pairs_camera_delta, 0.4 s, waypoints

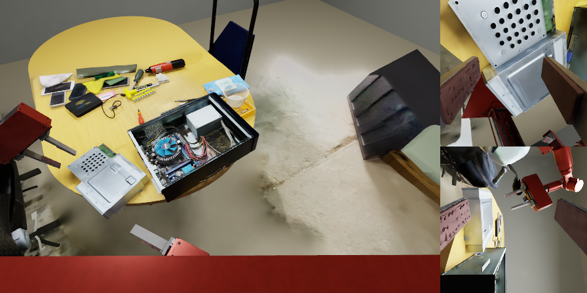R -184 215 502, -91 -35 24, 1 -60 -80, 79. L -479 35 642, 44 50 74, 79 -61 -6, 56. Base. Head 0 53. Camera 655, 1 -60 -80

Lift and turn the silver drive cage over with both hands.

R: position x=+0 y=+1 z=+0 rotation rx=-0.1 ry=-0.1 rz=+0.1 grip=-2 | L: position x=+1 y=-1 z=+1 rotation rx=+0.2 ry=+0.0 rz=+0.0 grip=-1 | base forward=+10 left=+18 turn_left=-1.1 | head pan=+0.0 tilt=-0.4
